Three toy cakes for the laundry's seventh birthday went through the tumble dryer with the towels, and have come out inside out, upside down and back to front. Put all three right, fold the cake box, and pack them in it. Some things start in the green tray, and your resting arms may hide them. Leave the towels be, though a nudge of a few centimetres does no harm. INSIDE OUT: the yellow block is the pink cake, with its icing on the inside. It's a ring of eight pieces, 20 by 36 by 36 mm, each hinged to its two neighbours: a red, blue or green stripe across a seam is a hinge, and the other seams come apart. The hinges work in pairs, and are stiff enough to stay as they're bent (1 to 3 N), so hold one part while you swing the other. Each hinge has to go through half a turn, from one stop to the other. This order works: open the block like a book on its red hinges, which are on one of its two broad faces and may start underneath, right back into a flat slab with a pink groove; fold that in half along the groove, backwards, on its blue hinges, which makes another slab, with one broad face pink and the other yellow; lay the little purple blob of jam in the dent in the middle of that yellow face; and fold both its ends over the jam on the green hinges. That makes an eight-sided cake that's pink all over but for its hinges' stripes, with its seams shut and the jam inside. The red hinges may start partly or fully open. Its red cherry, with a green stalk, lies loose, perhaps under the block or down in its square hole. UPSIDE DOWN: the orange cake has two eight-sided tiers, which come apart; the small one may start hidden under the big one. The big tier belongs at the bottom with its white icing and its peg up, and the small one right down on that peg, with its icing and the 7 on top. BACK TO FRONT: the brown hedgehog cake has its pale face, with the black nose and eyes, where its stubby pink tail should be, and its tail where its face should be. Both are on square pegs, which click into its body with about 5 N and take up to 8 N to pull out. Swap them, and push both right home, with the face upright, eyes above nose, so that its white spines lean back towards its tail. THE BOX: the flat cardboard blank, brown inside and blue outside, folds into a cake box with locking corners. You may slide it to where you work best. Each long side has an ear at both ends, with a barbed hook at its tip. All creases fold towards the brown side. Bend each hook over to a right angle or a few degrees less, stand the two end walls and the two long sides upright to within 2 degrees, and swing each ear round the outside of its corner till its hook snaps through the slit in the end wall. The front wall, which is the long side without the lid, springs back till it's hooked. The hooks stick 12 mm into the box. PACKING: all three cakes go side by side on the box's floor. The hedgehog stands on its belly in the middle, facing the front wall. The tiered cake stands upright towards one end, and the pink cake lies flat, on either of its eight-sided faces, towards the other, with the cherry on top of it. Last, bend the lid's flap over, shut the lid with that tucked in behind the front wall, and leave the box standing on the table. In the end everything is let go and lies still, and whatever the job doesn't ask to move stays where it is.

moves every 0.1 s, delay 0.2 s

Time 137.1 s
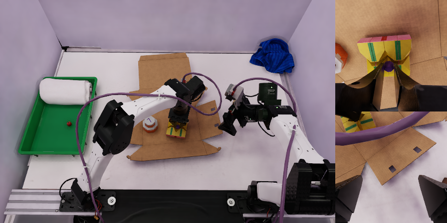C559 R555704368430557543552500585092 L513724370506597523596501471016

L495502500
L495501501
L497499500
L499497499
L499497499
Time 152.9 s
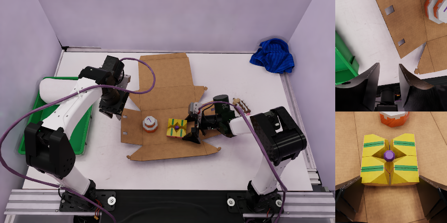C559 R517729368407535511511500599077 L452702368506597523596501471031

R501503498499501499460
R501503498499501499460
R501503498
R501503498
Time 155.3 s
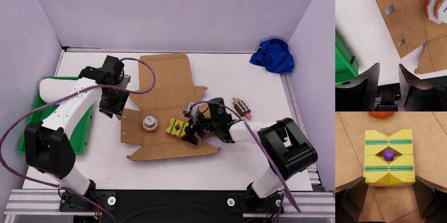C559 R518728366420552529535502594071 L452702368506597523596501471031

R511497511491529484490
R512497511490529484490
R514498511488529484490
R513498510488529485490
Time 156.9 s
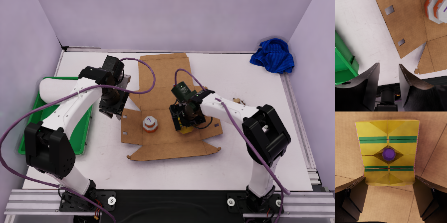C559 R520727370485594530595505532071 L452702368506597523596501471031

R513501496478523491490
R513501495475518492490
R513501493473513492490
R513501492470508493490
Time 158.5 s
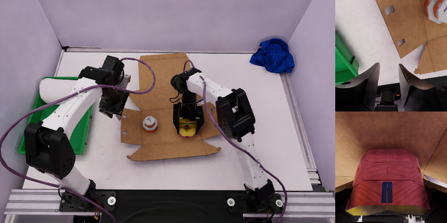C559 R522732366498596474600502500072 L452702368506597523596501471031

R506512501496499498490
R505509501497499499490
R505507502497499499490
R505508502497499498490
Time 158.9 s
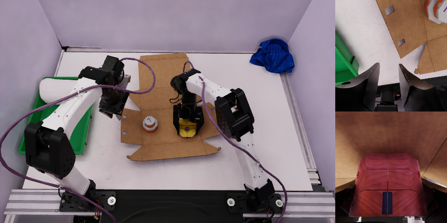C559 R522733366499596472600502501072 L452702368506597523596501471031

R505507502498499498490
R505508502
R505507502
R505507502
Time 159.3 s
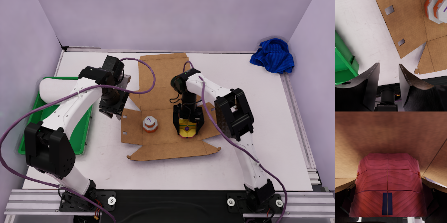C559 R522733366499596472600502500072 L452702368506597523596501471031

R505507502
R505507502
R505507502
R505507502
R505507501
R505507501
R505507502
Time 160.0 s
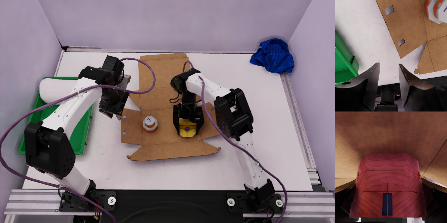C559 R522733366499596471600501501072 L452702368506597523596501471031

R505507502
R505507502499499499522
R505507502500499498522
R505507502500499498521
R502500501
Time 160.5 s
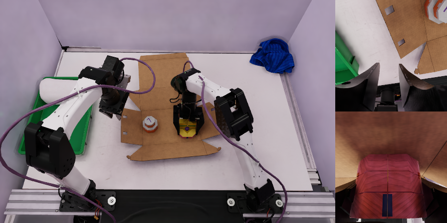C559 R522734366499595470600501501081 L452702368506597523596501471031

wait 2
R500500502
R500500502
R500500502
R499493507503499500500
R498486512504499500500
R497479516506499500500
R496472519506500501500
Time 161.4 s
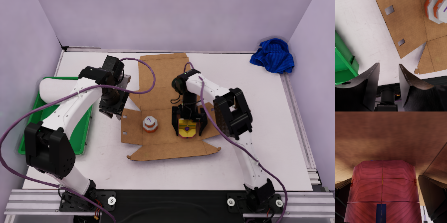C559 R523735366500595469600500501092 L452702368506597523596501471031

R498466515505500500500
R499463512504501500500
R501471505
R502479498
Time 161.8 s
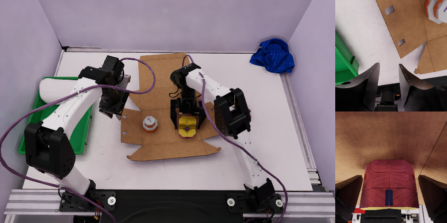C559 R522731373500597477600501502092 L452702368506597523596501471031

R502485494
R501488494
R500488496
R499487497
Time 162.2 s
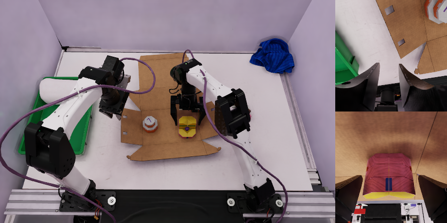C559 R522728374501597478600500502092 L452702368506597523596501471031

R499487497
R499487497
R499487497
R499487497
R499487497
R499487497
R498487498
R498489499
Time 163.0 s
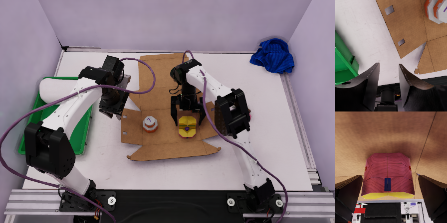C559 R522728374501597477600499502092 L452702368506597523596501471031

R498491499
R498493498
R498494499
R498494499
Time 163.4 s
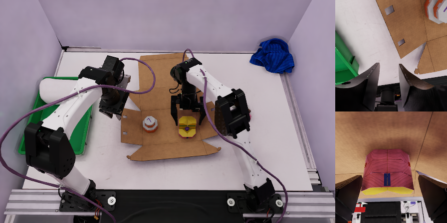C559 R523726374502597477600499502092 L452702368506597523596501471031

R498494499
R498494499
R498494499
R498494499
R498494499
R498494499
R499494500
R499494500
R498494500
R498494500
R498495500
R498495500
R498495500
R498495500
R498495501
R498495501
R498495500
R498495500
R498495500
R498495500
R498495500
R498495501
R498495500
R499497500
hold
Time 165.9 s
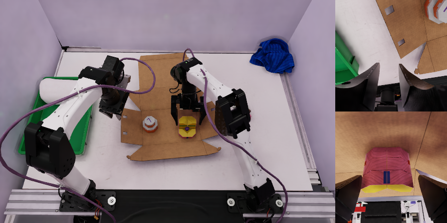C559 R523726374501597477600499502092 L452702368506597523596501471031

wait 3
R497497499500499500500
R496494499500498500500
R496495499
R497496501
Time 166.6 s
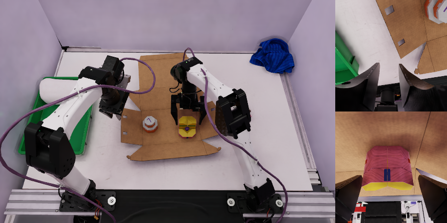C559 R522725374501597477600499502092 L452702368506597523596501471031

hold
R499501499
R499503499
R498503499
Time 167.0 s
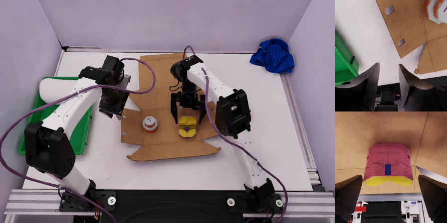C559 R522723374500598478600500502092 L452702368506597523596501471031

R498503499
R498503499
R498503499
R498503499
R498503499
R498503499
R498503499
R498504499
R499504499
R499504499
R499504499
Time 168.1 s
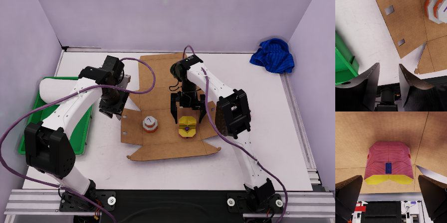C559 R522722374500598478600500502092 L452702368506597523596501471031

R499504499
R499504499
R499504500
R500504500
R500505500
R501506500
R501506500
R501506500
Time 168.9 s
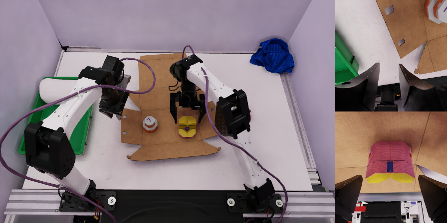C559 R522722374500598478600500502092 L452702368506597523596501471031

R501506500
R501506500
R501506500
R501506500
R501506500
R501506500
R501506500
R501506500
R501505500
R501504500
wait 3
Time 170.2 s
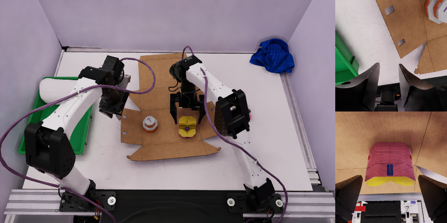C559 R522723374501597477600500502092 L452702368506597523596501471031

R501501500499500500460
R501501500499500500460
R501501500499500500460
R501501500500500500460
R501501500500500500460
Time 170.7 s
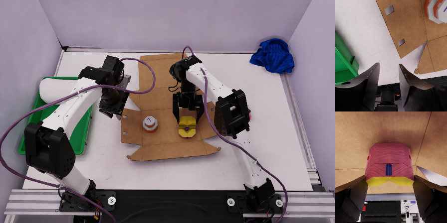C559 R522723374501597477600500502071 L452702368506597523596501471031

R501501500500500500460
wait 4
R501501500508500500490
R501501499516500501490
R500499499524500501490
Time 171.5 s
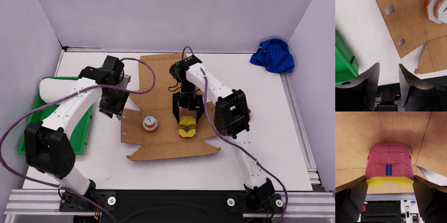C559 R522723374501597477600500502072 L452702368506597523596501471031

R498498502529500500490
R494496510533500501490
R493495514535501501490
R494495514535502502490
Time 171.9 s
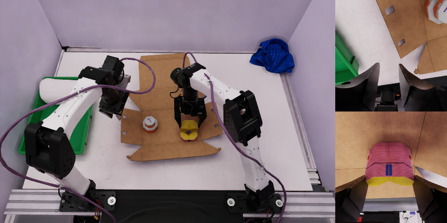C559 R523723369501600492600499504072 L452702368506597523596501471031

R494494514535503502490
R495495513535503502490
R495495512535503502490
R496495511535503502490
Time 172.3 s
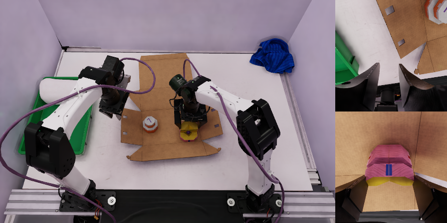C559 R523722368500598520600499505072 L452702368506597523596501471031

R496496511534503502490
R496496511534504502490
R496496510533504502490
R496496510533504502490
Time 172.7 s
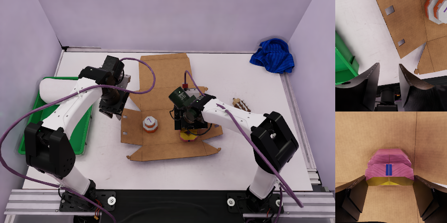C559 R523721367499588548600498506072 L452702368506597523596501471031

R497496510533504503490
R497497509534504503490
R497498509534504504490
R497498509533504503490
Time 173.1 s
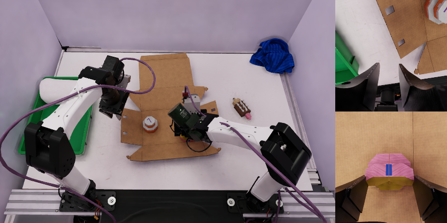C559 R523720366499571571600496506072 L452702368506597523596501471031

R498498508532504503490
R500498505531503503490
R501498503531503502490
R501498502531502502490
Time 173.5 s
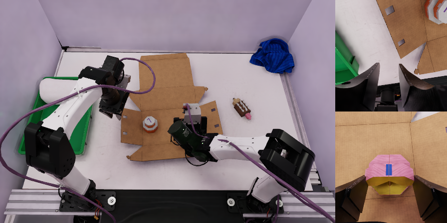C559 R522720366499546589600496503072 L452702368506597523596501471031

R501498501531502501490
R502497500522501500490
R503496500513501499490
R503495500506500499490
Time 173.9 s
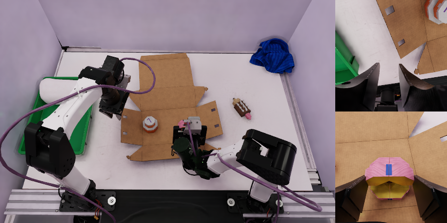C559 R521721366501514599600498500072 L452702368506597523596501471031

R503497500
R503498500
R503498500
R503498500
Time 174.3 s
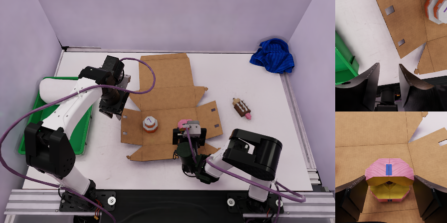C559 R521721366500511599600496501072 L452702368506597523596501471031

R503498500
R503498500
R503498500
R503498500
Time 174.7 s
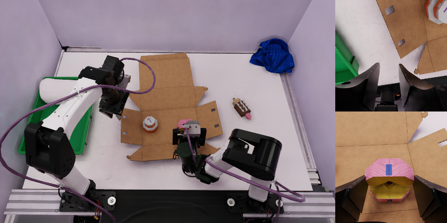C559 R521721366499511599600495501072 L452702368506597523596501471031

R502498500
R501498500
hold
hold
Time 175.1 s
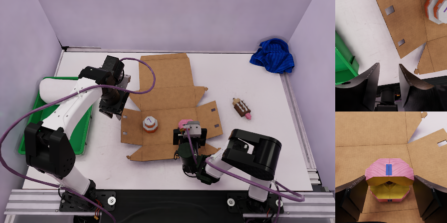C559 R522721366499510599600495501072 L452702368506597523596501471031

hold
R501498500
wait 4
R501498500501501501522
R501498500501501501522
R500498500501501501521
hold
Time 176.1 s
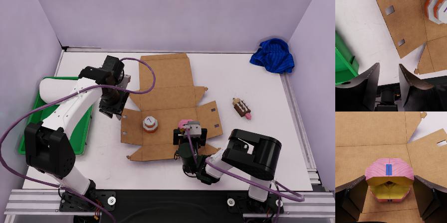C559 R522720366500510600600495501081 L452702368506597523596501471031

hold
hold
hold
R498500500
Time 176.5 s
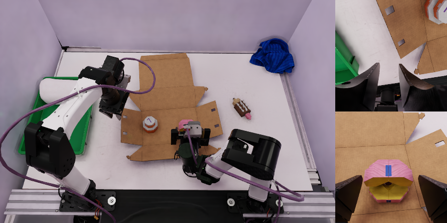C559 R522720366501509600600495500092 L452702368506597523596501471031

hold
R498500501492500501500
R498501502484500501500
R498500502477500501500
R496499503473499502500
R501510500469499499500
